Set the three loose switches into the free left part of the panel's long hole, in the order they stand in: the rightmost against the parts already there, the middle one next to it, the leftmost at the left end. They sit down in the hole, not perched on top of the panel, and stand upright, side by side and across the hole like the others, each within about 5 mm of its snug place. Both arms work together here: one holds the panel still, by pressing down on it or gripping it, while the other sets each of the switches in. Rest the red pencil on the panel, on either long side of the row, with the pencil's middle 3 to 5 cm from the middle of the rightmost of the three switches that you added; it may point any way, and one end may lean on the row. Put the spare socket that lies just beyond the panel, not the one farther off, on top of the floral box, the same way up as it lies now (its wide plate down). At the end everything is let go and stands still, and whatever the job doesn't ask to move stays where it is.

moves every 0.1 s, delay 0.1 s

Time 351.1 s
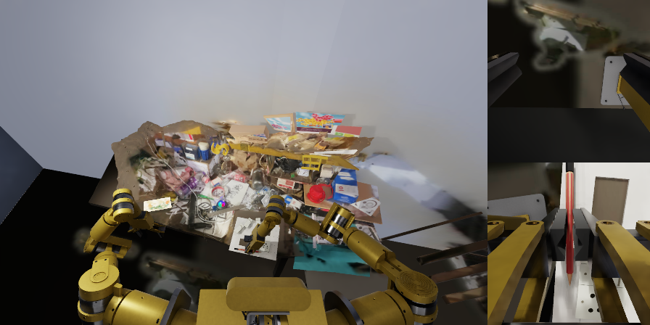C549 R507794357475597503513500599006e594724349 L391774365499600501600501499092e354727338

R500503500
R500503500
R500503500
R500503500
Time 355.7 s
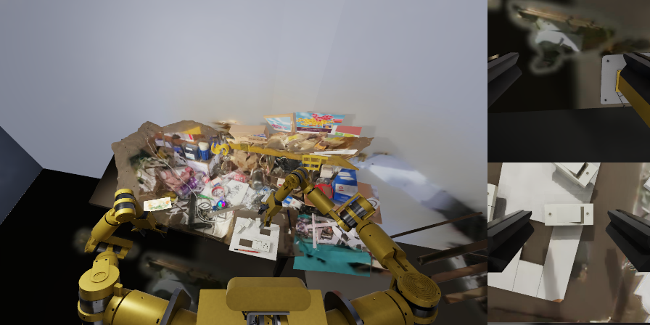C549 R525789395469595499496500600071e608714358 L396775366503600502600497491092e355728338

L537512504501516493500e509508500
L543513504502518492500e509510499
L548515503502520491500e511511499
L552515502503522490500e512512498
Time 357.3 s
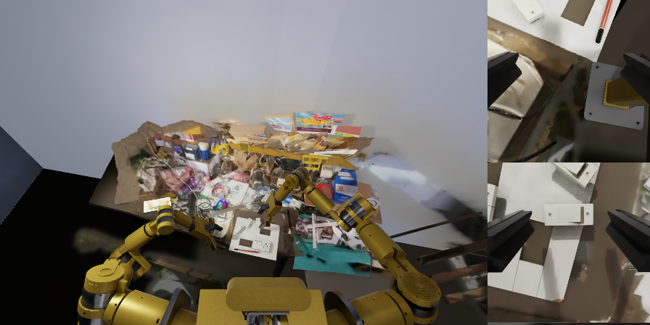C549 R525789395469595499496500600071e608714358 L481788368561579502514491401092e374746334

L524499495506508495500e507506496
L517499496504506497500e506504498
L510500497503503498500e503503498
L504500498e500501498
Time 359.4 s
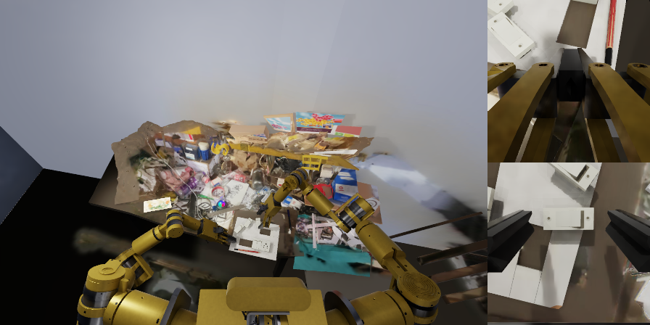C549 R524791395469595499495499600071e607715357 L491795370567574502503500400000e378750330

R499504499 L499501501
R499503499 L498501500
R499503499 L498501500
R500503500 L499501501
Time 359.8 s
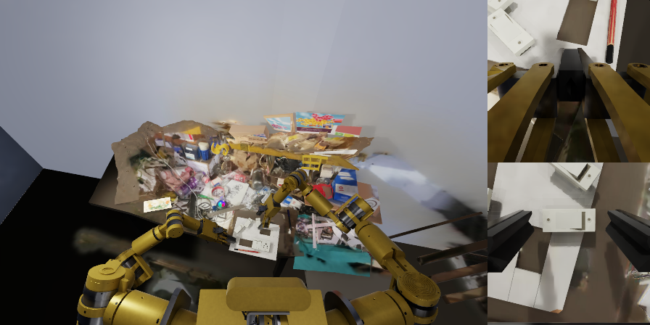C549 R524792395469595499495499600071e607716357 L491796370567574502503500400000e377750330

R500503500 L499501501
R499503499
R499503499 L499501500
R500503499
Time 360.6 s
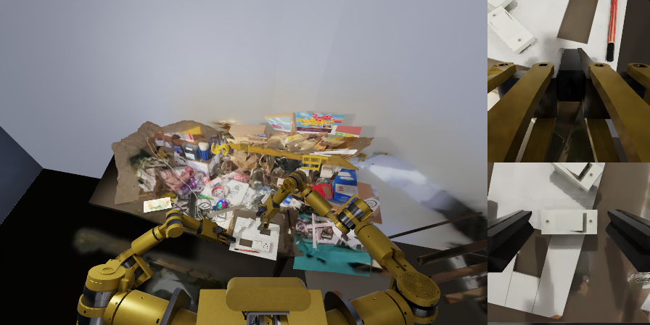C549 R523794395469595499495499600071e606717357 L491797370567574502503500400000e377750330

R499503499 L499501500
R500502499 L499501500
hold
hold
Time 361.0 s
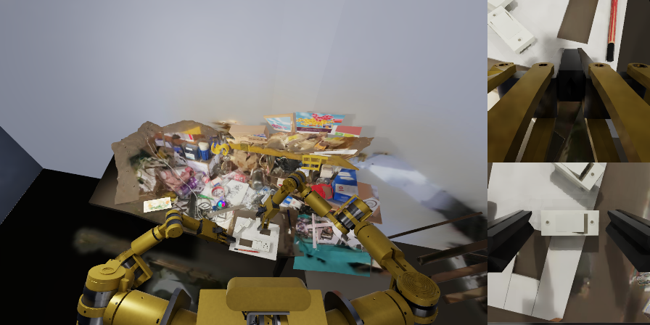C549 R523795395469595499495499600071e606717356 L491797370567574502503500400000e377750330

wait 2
R500501500500500500478
R500500500500500500479
R500500500500500500486
R500500500500500500494
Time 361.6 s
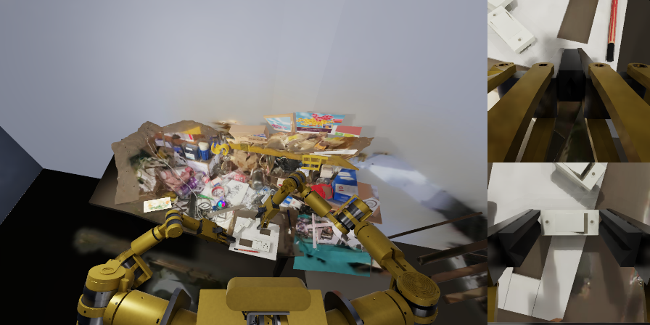C549 R523795395469595499495499600055e606717356 L491797370567574502503500400000e377750330

R500500500500500500494
R500500500500500500494
R499494500500500500504
R498487500
R499476501
R500468502
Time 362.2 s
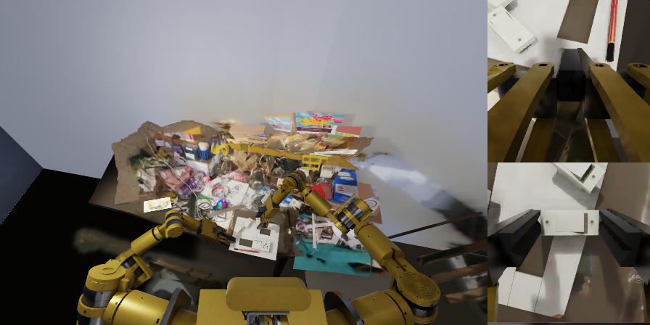C549 R523792394469595499495500600055e606716357 L491797370567574502503500400000e377750330

R500480503
R499494503
hold
hold
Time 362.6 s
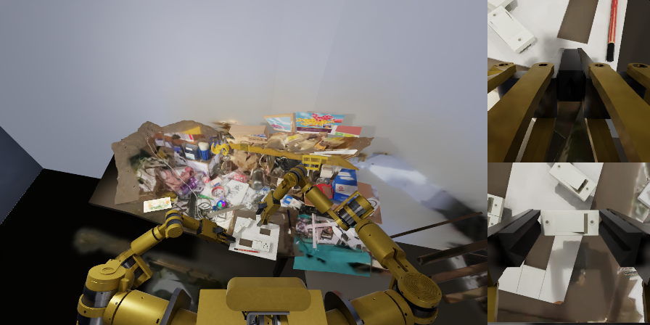C549 R523786395469595499495499600055e605712358 L491797370567574502503500400000e377750330

R498500497500501500500e500502499
R494502489500504499500e498505497
R489504479500506498500e494510495
R484506470500506498500e491514492
R481505464500507499500e490516491
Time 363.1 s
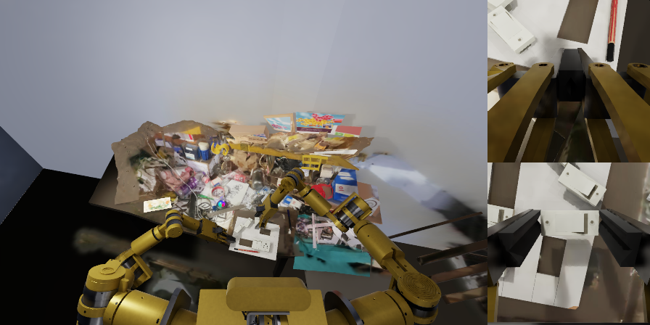C549 R519786389470596502503499600055e604715357 L491797370567574502503500400000e377750330

R480504461500509500500e490517490
R480502462500509501500e490516489
R482500465500507502500e491514490
R486499473500506502500e493511492
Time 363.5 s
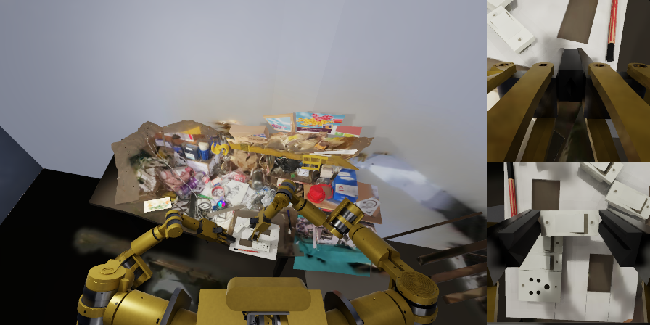C549 R512787374471595506518500598055e600721353 L491797370567574502503500400000e377750330

R491500483500503501500e496507495
R496500492e498503498
hold
hold
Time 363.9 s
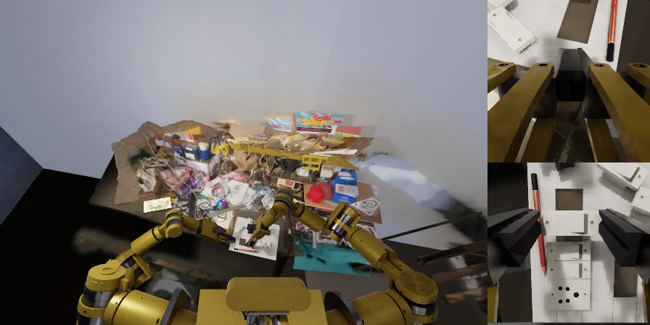C549 R509787368470595507522500598055e598724351 L491797370567574502503500400000e377750330

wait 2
R501503500
R501506500
R501507500
R502506500
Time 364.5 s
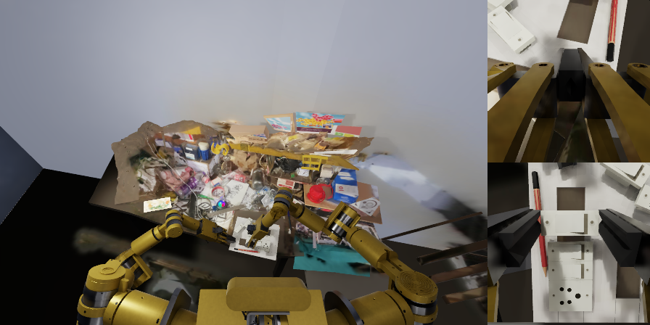C549 R509788368470595507522500598055e598724351 L491797370567574502503500400000e377750330

R502505500
R502505500
R501504500
R501504500
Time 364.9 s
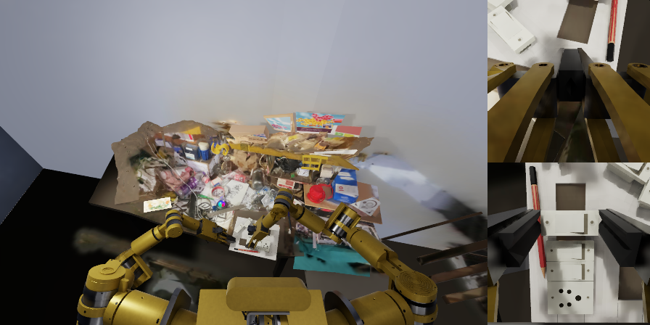C549 R509790368470595507522500598055e599726350 L491797370567574502503500400000e377750330

R501503500
R501503500
R501503500
R501503500
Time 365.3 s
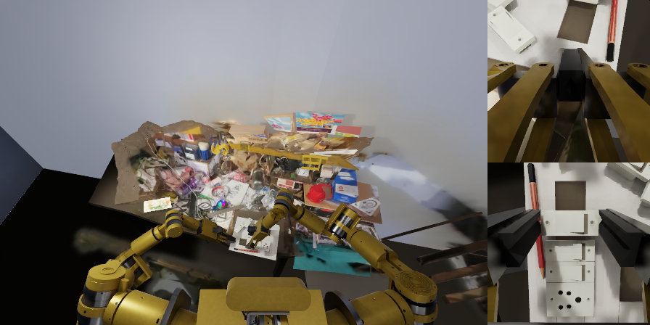C549 R509792368470595507522500598055e600726350 L491797370567574502503500400000e377750330

R501503500
R501502500
R501502500501500500500
R501502500
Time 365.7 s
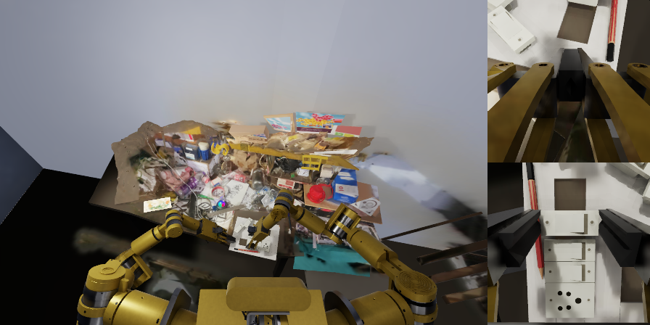C549 R510793368470595507522500598055e600727350 L491797370567574502503500400000e377750330

R501502500
R501502500
R501503500
R501503500
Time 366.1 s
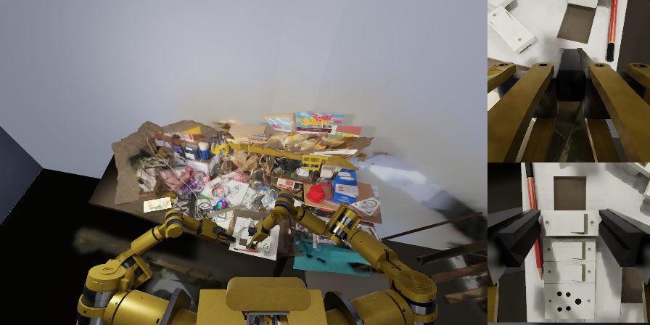C549 R510794368470595507521499598055e601728349 L491797370567574502503500400000e377750330

R500502500
R500501500
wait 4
R500501500
R501502500
R501503500
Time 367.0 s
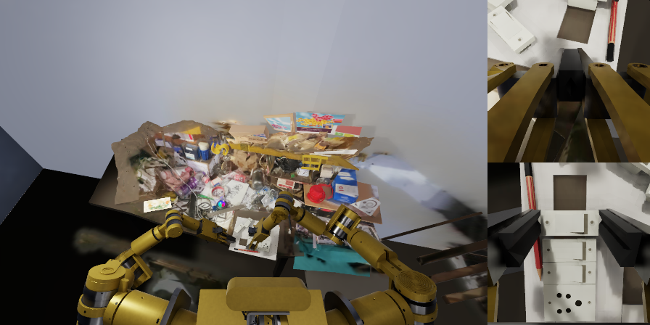C549 R510794368470595507522499598055e601728349 L491797370567574502503500400000e377750330

R501503500
R501503499
R501502499
R501502500
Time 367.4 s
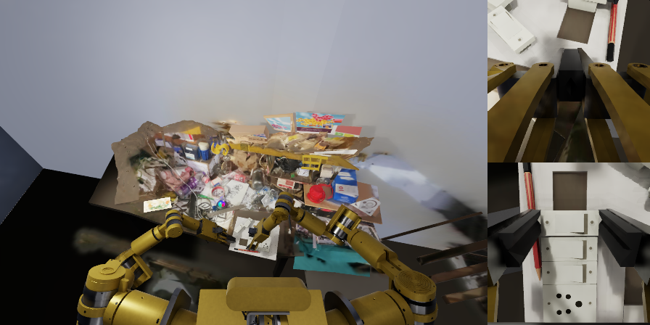C549 R510796367470595507522499598055e601729349 L491797370567574502503500400000e377750330

R501502500
hold
hold
hold
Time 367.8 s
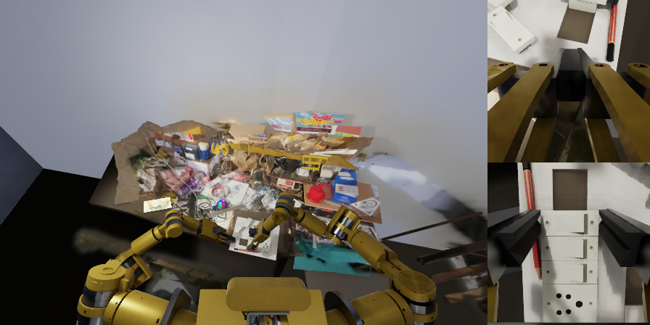C549 R511796367470595507522499598055e602729349 L491797370567574502503500400000e377750330

hold
R500500500499499500516
R500500500499499500516
R500500500500500500513
hold
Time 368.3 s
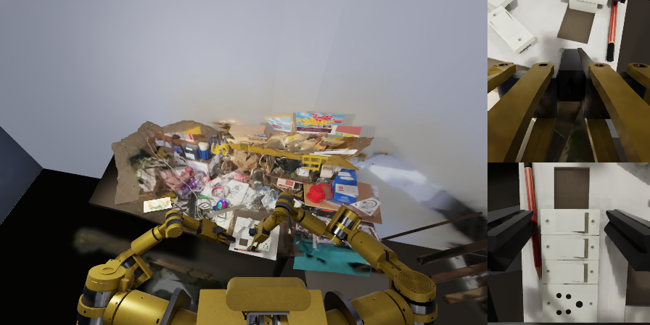C549 R511796367470595507521500598069e602729349 L491797370567574502503500400000e377750330

hold
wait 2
R500495500
R500490501500501500500
R498481501
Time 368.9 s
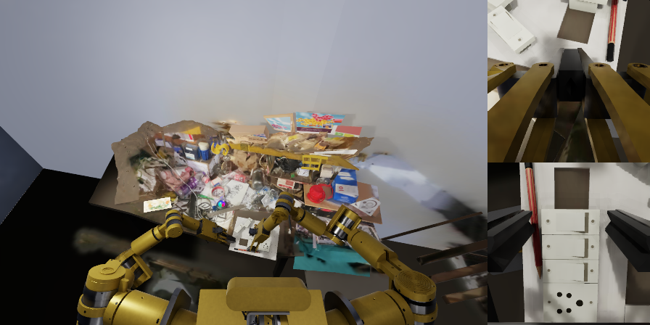C549 R511796367470595507521500598070e601728349 L491797370567574502503500400000e377750330

R497474499
R497482500
R498494501
hold
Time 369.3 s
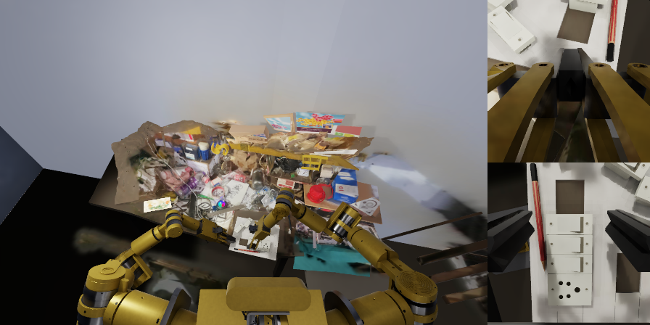C549 R511788367470595507522500598070e600725351 L491797370567574502503500400000e377750330

hold
R497500516501507504500e506504500
R495501554504522510500e516511499
R501502581506531513500e521515498
R508502565504525510500e518512497
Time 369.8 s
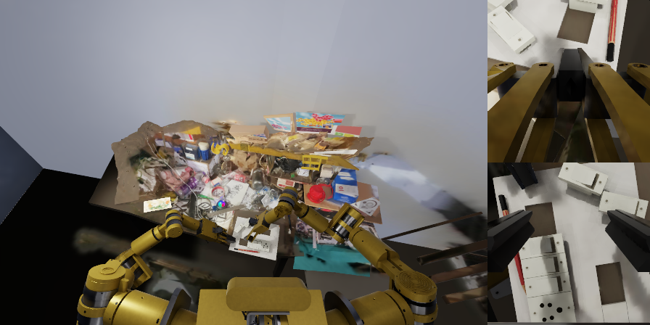C549 R508787383463591519542499591070e603727351 L491797370567574502503500400000e377750330

R508503528502511504500e509506499
R503503504
hold
hold
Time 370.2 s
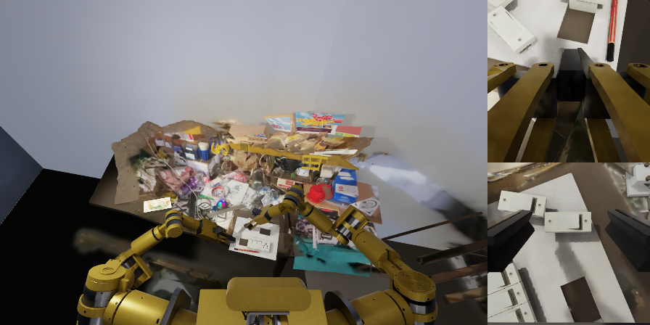C549 R510788395461588527557500582070e607730350 L491797370567574502503500400000e377750330

hold
R499503500
R498505499499499500500
R498505498
R499504500
R499504500
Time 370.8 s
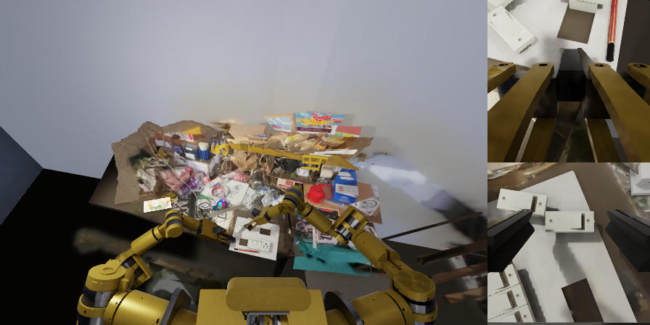C549 R510789395460588526556500583070e607730350 L491797370567574502503500400000e377750330

R499504500
R499504500
R499504500
R499504500
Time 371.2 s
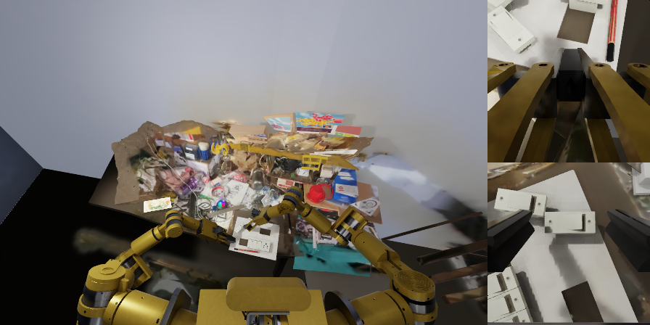C549 R509791395460588526556500583070e607731349 L491797370567574502503500400000e377750330

R499503500
R499503500
R499503500
R500502500
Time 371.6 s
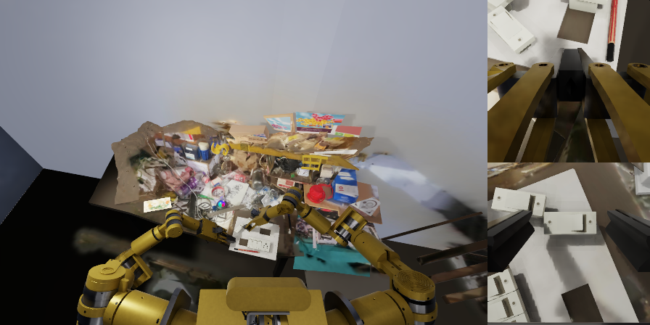C549 R509792395460588526556500583070e607731349 L491797370567574502503500400000e377750330

R500502500
R499503500
R499503500
R500502500
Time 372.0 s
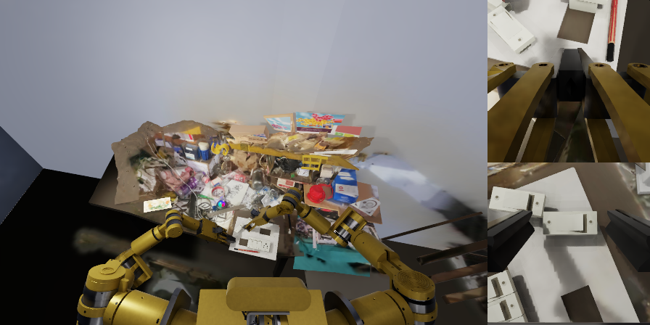C549 R509793395460588526556500583070e607732349 L491797370567574502503500400000e377750330

R500502500
R500503500
R499503500
R499502500
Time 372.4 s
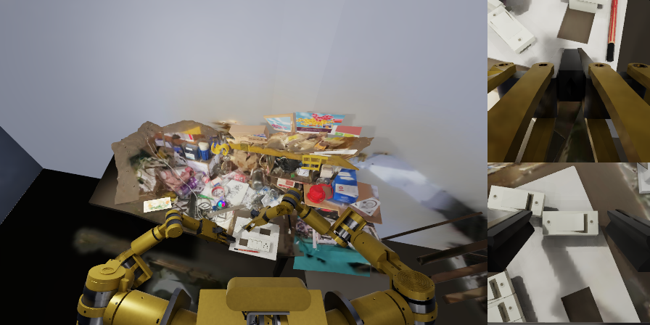C549 R509794396460588526556500583070e607732349 L491797370567574502503500400000e377750330

hold
hold
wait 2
R500500500500500500479
R501500501500500499479
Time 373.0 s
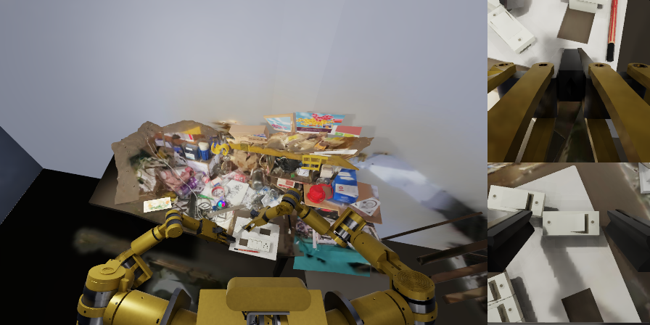C549 R508794395460588526556500583067e606732348 L491797370567574502503500400000e377750330

R500500500500500499486
R500499500501500500495
R500498500500500500495
R501500500500500500495
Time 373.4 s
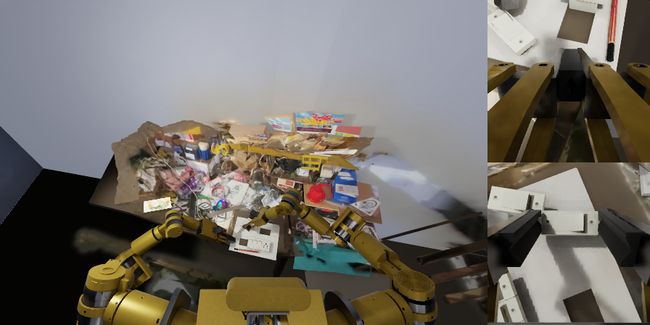C549 R508794395460588527556500583055e606732348 L491797370567574502503500400000e377750330

R500494501500500500505
R500489501
R499477501
R499467500
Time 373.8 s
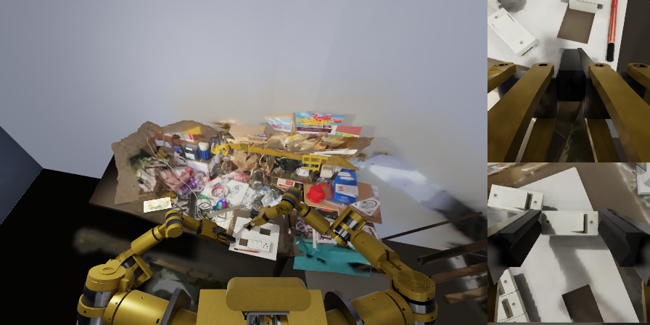C549 R509791395461588526556500583055e606730349 L491797370567574502503500400000e377750330

R498478502
R498492502
hold
hold
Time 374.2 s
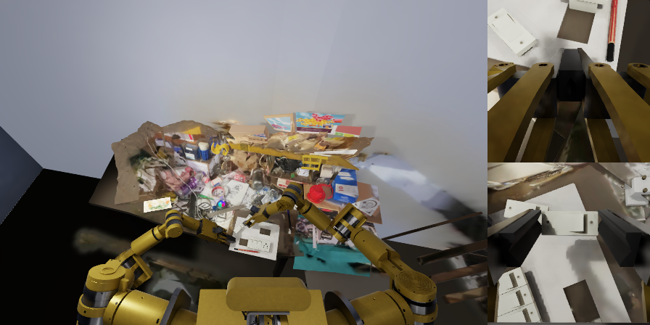C549 R508784395461588527556500583055e605727351 L491797370567574502503500400000e377750330

R495502485500494500500e503504498
R487506450500479500500e506509496
R485509424500468500500e508513494
R492509437500475500500e507511495
R498504472499490500500e503505497
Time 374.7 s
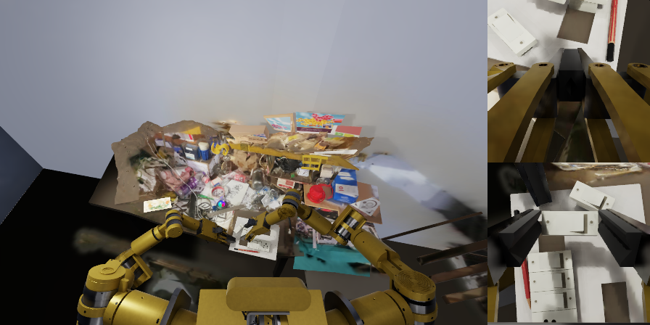C549 R503786373454588513526499596055e606730350 L491797370567574502503500400000e377750330

R501501495
R500500500
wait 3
R500503500
R501506500
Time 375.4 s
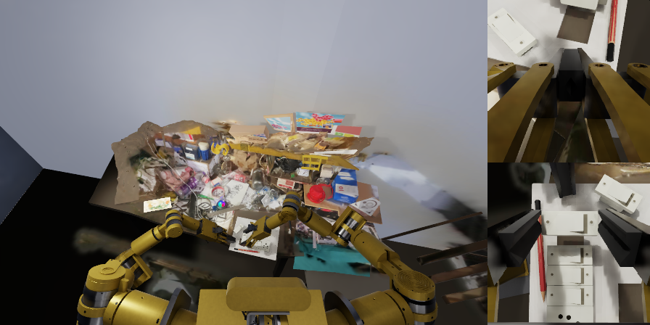C549 R503787369454588510521500598055e607731349 L491797370567574502503500400000e377750330

R502506500
R502506500
R501505500
R501505500
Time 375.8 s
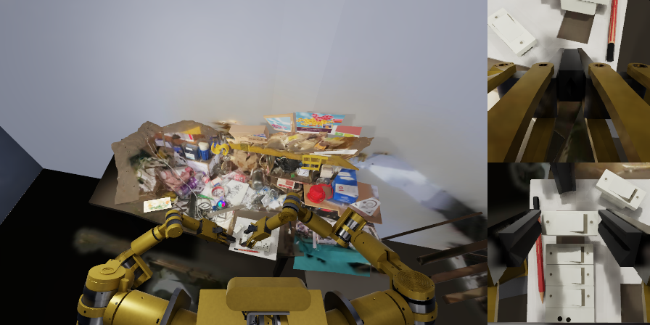C549 R503789369454588510521500598055e608732348 L491797370567574502503500400000e377750330

R501504500
R502504500
R501504500
R501503500
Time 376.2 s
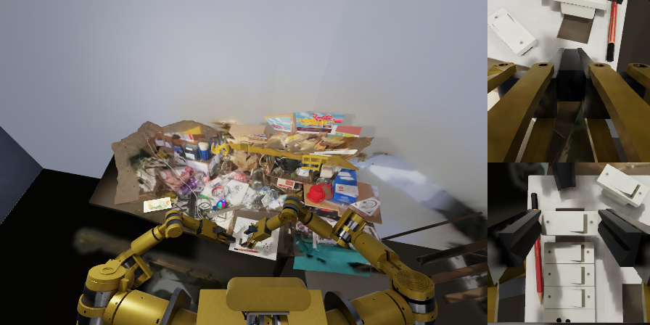C549 R503790369454588510521500598055e608733348 L491797370567574502503500400000e377750330

R501503500
R501503500
R501503500
R501502500
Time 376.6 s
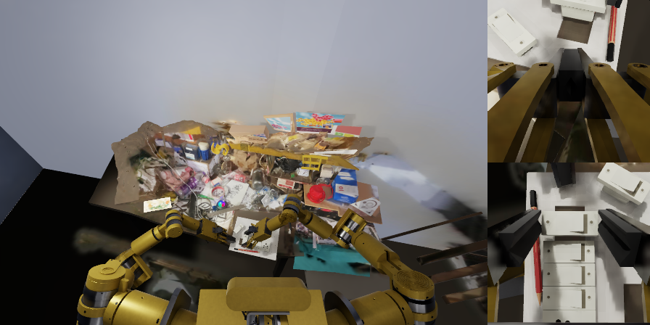C549 R504792369454588510521500598055e609734348 L491797370567574502503500400000e377750330

R501502500
R500502500
R501503500
R501503500
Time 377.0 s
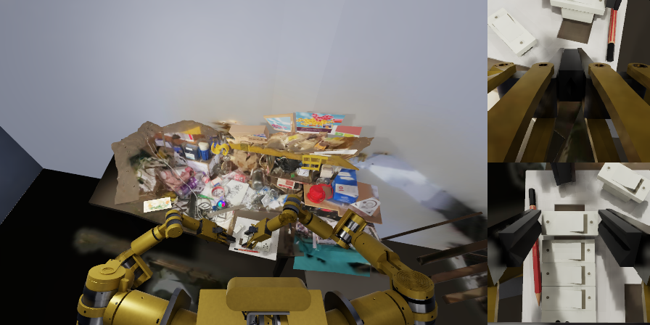C549 R504792369454588510521500598055e609734347 L491797370567574502503500400000e377750330

R501502500
R501502500
R501502500
R501502500
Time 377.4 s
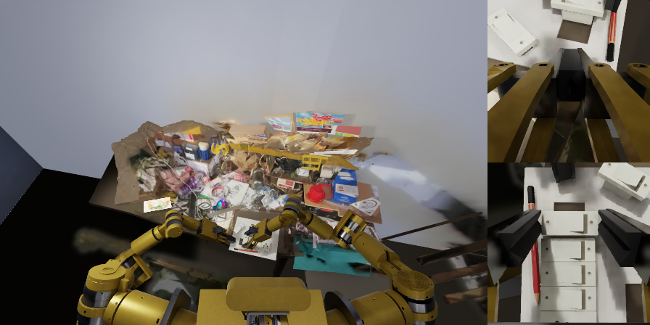C549 R504793369454588510521500598055e609735347 L491797370567574502503500400000e377750330

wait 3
R500501500
R500502499
R500502500
R500503500
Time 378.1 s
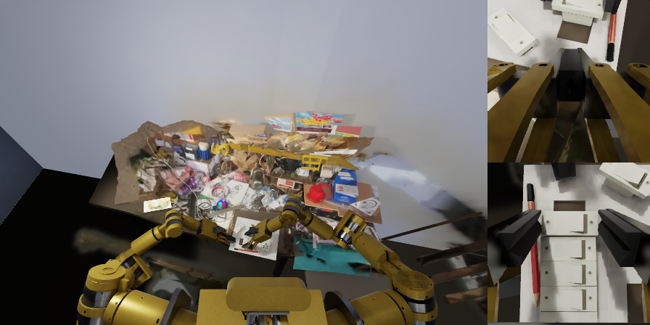C549 R504794369454588510521500598055e610735347 L491797370567574502503500400000e377750330

R501503499
R501503499
hold
hold
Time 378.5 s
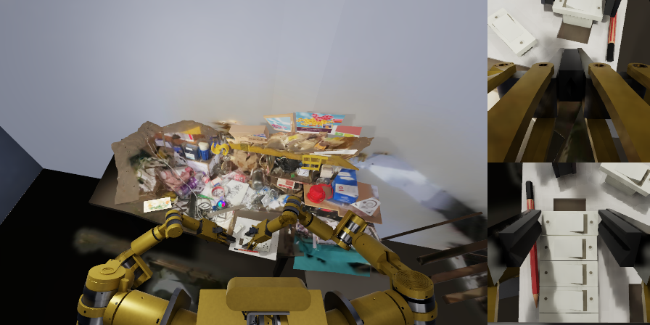C549 R505795369454588510521500598055e610736347 L491797370567574502503500400000e377750330

hold
hold
R500500500501499500517
R500500500501499500517
R500500500500500500512
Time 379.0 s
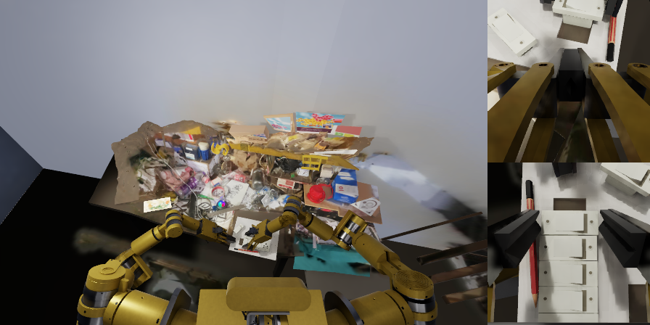C549 R505795369454588510521500598064e610736347 L491797370567574502503500400000e377750330

hold
hold
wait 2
R500494501
R500489501
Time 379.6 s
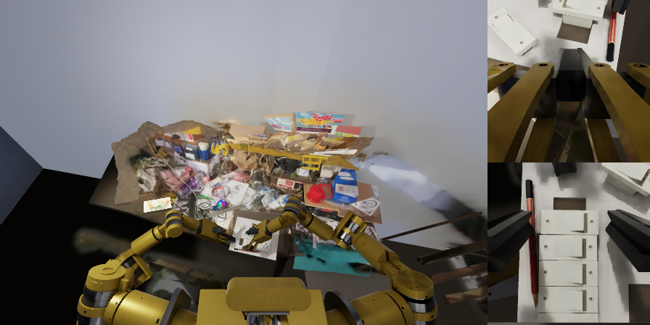C549 R505795369454588510521500598071e610735347 L491797370567574502503500400000e377750330

R498480501
R497474500
R497483500
R498494501
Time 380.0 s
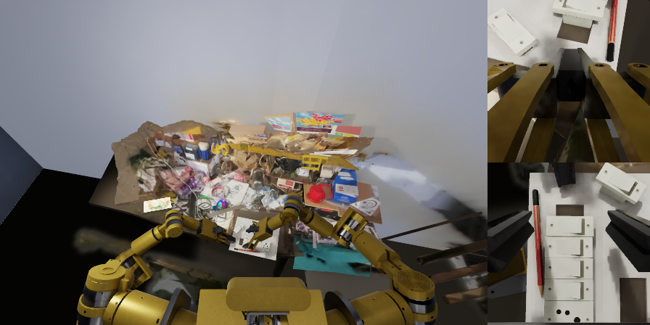C549 R505788369454588510521499598071e609732349 L491797370567574502503500400000e377750330

hold
hold
R499500502499502500500e500500500
R495502508499508500500e494496501
R490503515498515499500e486490503
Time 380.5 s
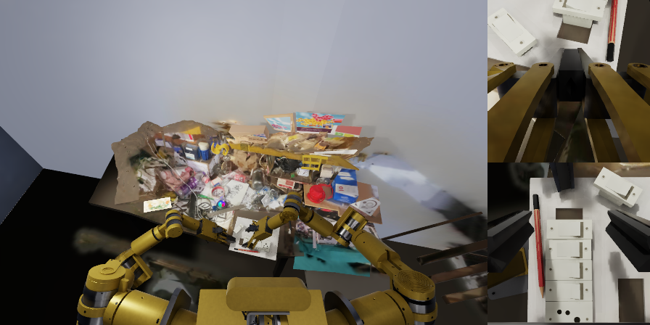C549 R504787370454588511524500597071e607731349 L491797370567574502503500400000e377750330

R488504519498519497500e478484504
R487502524499521497500e475481503
R487500526501521499500e476481503
R489498524502520499500e479482502
